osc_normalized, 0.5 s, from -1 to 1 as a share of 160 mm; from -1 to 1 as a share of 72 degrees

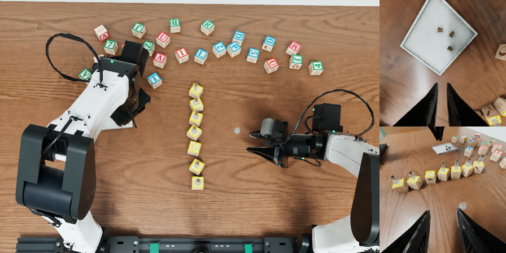R 266 -133 74, 20 88 -44, 97 -24 -2, 40. L 344 192 75, 9 12 -99, 70 -71 -2, 16. Camera 20 42 877, 34 -1 -94, 0 -100 2

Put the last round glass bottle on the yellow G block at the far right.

[0.179, -0.023, -0.144, -0.003, -0.007, -0.047, 0.13, 0.287, 0.184, -0.074, -0.185, 0.057, 0.466, 0.63]
